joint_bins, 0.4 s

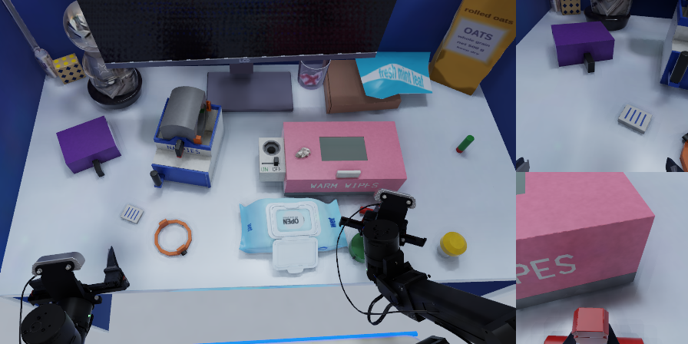R joints 22 77 15 31 34 21, 322 -289 48, 84 -29 -47, -33 -94 -1, 16. L joints 4 2 5 -20 -1 -5, 231 314 103, 95 5 -32, 8 -99 7, 88. Camera 7 20 851, 46 -5 -89, -6 -100 2

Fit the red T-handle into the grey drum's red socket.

128 107 137 95 127 129 0 128 128 128 128 128 128 255
